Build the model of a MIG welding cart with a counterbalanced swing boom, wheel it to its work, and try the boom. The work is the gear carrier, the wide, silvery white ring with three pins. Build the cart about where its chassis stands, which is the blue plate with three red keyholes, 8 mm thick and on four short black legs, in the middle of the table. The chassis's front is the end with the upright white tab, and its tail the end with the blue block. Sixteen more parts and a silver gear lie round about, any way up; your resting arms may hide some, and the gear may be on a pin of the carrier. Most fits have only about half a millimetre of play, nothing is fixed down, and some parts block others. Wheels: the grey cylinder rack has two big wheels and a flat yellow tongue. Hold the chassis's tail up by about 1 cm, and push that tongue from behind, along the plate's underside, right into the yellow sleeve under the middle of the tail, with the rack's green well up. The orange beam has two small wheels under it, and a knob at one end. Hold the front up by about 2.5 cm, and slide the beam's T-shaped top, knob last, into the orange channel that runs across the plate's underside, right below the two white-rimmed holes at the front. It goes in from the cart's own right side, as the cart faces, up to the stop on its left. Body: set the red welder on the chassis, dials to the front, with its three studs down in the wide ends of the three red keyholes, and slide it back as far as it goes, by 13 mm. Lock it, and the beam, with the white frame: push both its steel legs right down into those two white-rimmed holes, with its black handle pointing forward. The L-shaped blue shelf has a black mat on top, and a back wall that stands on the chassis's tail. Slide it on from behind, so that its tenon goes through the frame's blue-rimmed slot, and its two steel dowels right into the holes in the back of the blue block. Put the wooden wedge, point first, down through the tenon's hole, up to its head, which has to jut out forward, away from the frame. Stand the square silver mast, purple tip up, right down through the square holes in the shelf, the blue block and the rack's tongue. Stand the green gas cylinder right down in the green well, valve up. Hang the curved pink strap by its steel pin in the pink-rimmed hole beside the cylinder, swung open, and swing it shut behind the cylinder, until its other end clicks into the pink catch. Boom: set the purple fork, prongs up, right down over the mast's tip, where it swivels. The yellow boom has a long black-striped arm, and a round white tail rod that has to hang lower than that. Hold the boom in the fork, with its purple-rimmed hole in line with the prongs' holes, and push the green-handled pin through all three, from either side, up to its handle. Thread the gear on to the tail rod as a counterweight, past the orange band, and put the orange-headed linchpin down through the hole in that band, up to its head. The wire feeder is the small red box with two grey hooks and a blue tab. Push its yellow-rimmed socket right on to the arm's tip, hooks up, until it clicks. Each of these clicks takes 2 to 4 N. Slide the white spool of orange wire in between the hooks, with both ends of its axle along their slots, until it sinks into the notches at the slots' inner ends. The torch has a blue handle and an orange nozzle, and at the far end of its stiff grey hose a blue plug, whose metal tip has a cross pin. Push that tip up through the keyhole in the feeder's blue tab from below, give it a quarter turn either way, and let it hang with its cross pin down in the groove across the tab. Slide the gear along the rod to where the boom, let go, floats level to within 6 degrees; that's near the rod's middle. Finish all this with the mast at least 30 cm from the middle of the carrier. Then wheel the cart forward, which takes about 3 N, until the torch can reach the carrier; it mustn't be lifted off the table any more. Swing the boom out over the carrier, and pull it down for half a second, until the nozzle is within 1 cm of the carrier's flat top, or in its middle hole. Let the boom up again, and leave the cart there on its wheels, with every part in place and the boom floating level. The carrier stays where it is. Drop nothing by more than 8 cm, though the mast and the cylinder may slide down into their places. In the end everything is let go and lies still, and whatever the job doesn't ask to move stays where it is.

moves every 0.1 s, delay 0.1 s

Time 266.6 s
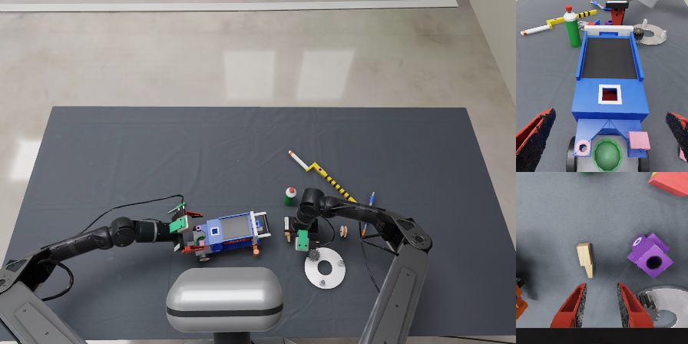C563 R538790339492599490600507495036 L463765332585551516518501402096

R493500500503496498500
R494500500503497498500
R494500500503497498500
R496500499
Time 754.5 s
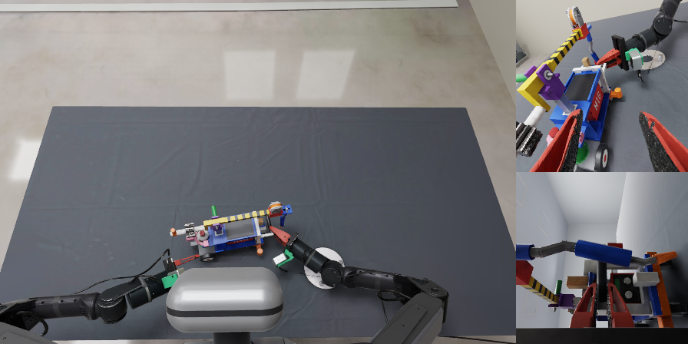C563 R515774339420499560498600499012 L465748302583533545537530412049

R524502507
R526502507501502498490
R528502508501502498490
R529502508501503498490
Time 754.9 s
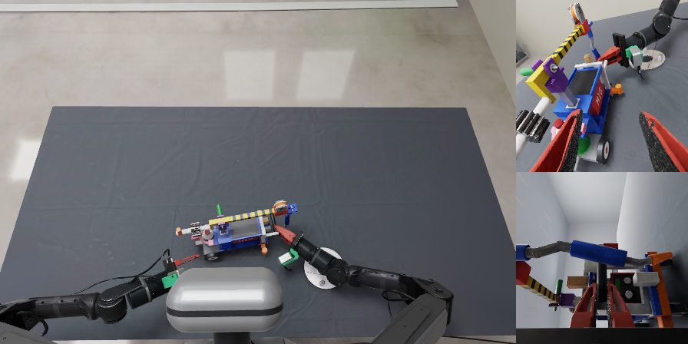C563 R519774340419499559498600500012 L465748302583533545537530412049

R524502507501503498490
R525502507500503498490
R526502508500503498490
R529502508501503498490
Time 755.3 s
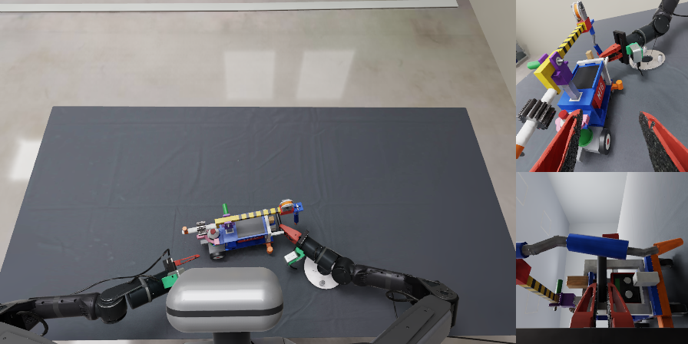C563 R523774341419498559498600500012 L465748302583533545537530412049

R527502508501503498490
R528502508501503498490
R529502508501503498490
R531502509500503497490
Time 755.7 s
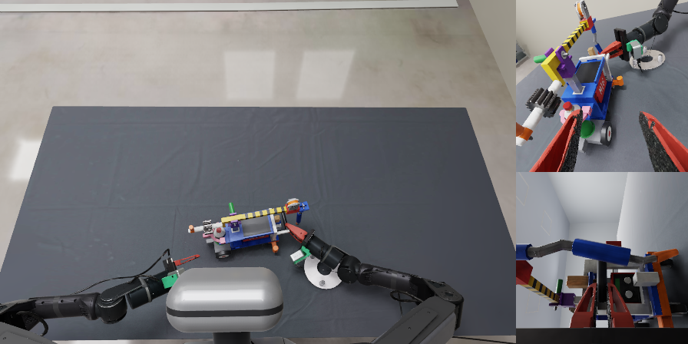C563 R528774342419498559498600500012 L465748302583533545537530412049

R529502508500503497490
R529502508501503498490
R529502508501503498490
R530502509501503498490
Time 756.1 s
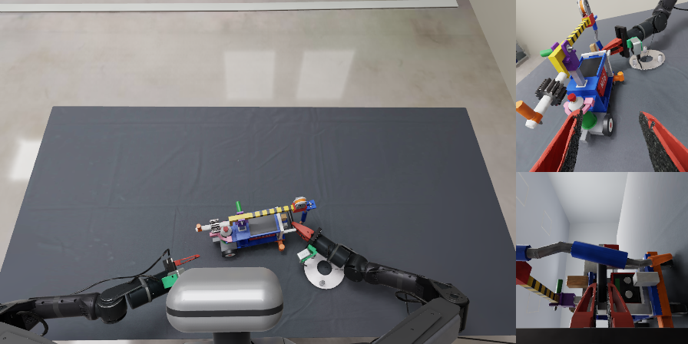C563 R533774343419498559498600500012 L465748302583533545537530412049

R528502509500504497490
R529502509500504497490
R530502508500503498490
R531502509501503497490
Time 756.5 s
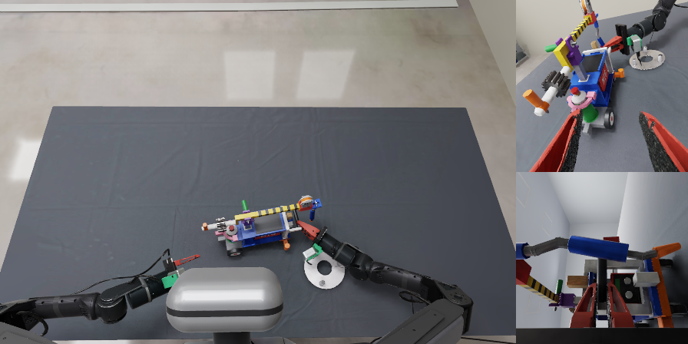C563 R537774344419498559498600500012 L465748302583533545537530412049

R528502508501504497490
R527502508500504497490
R526502508500503498490
R527502508500503498490
